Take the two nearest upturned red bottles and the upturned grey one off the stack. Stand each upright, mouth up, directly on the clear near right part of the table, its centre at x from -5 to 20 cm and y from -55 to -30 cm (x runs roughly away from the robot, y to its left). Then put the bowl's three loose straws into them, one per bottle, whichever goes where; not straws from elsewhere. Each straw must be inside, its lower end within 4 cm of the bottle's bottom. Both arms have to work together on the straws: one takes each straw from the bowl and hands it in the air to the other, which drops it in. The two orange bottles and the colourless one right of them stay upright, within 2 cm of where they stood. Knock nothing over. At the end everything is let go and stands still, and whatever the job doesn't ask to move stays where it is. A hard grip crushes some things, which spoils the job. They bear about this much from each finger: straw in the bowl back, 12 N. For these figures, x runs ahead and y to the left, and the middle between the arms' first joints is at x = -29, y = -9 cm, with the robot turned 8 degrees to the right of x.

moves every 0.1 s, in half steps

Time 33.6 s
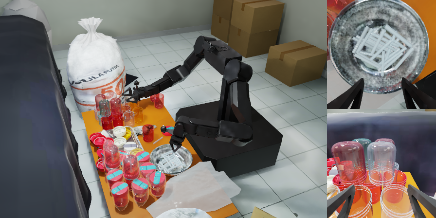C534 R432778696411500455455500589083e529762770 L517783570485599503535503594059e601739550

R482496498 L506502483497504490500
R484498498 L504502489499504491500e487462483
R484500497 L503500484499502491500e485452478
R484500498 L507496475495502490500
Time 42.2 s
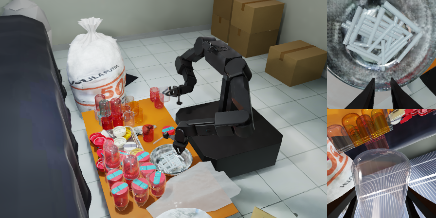C534 R501773699406504466531464412069e531752783 L523790567496600502539500592024e593711542

R494560492539498516490 L515518495
R496560488537496515490 L517522495
R496562488537496515490 L519524494497500497500
R495560490538496518490 L524530494498500493500
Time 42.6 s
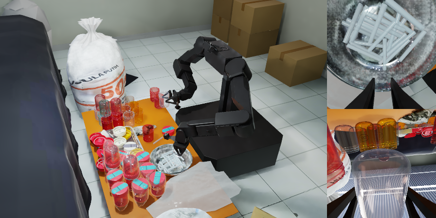C534 R501785699406505466534493406069e527755778 L524792566496600500540501592024e593711542

R496560488523498513490 L524532498500498494500
R496558488507498505490 L522530497
R496540494 L518524496
R498536499 L521522495
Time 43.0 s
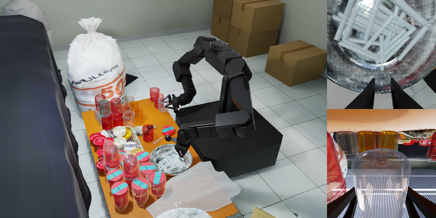C534 R500793698406503465535500406069e527758774 L526795566497600501540501592024e593712542

R503538497 L519524494499500496500
R505534498 L521524495500500494500
R505524498 L515528495
R503516497 L508532494
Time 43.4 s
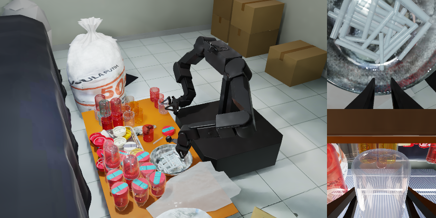C534 R500797698406503465535500406069e527759774 L527797566497600501540501592024e594712542

R506516496 L510536497
R506516496 L510534501
R506516494 L505532504
R506514496 L502532507
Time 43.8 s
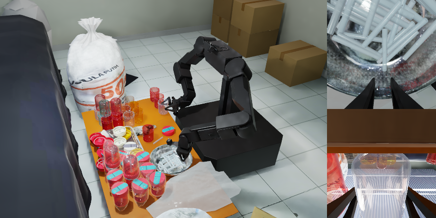C534 R500798698406503465535500406069e528759773 L528800564498600500539501592024e594713542

R506514496 L501532509
R508514496 L502530511
R506512496 L503524510
R506512494 L503518510
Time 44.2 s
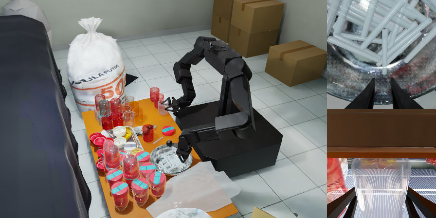C534 R500799698406503465535500406069e528759773 L528802564498600500539501592024e593714542

R506510494 L503516510
R506510496 L503516510
R505506498 L500510506
R503504499 L499506504
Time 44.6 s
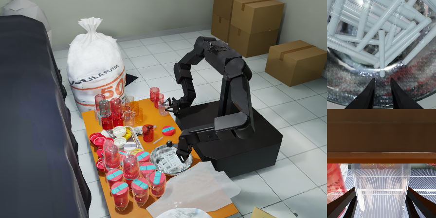C534 R500800697406503465535500406069e528760773 L528804565499600500540500592024e592715543

hold
hold
hold
hold
R500500500500500500514 L500510500
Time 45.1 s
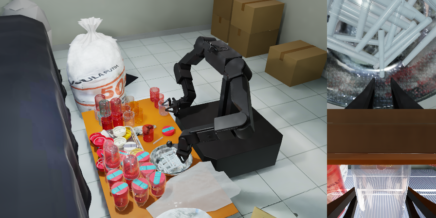C534 R500800697406503465535500406070e528760773 L528804565499600501540500592024e592715543

R500500500500500500505 L501522498498498499500
R500494500500500500519 L504528499
R500488500500500500514 L506528502
R501460498500500500510 L504520499
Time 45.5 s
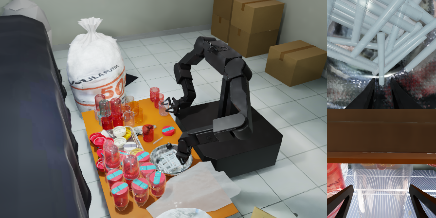C534 R501799698406504466534502406089e528760773 L528809566499600500539500592024e590717544

R501430498 L503514497
R499412491493496502500 L503512497
R491406497483496500500 L503512499
R489402496473498497500 L504510501
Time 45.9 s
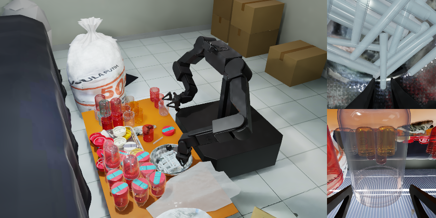C534 R502787697406505465535495406089e526757775 L528810565499600500538500592024e590718544

R492404499472500494500 L504510501
R492406499470500494500 L504508501
R494408500471500492500 L504508499
R495412502473502492500 L504506499
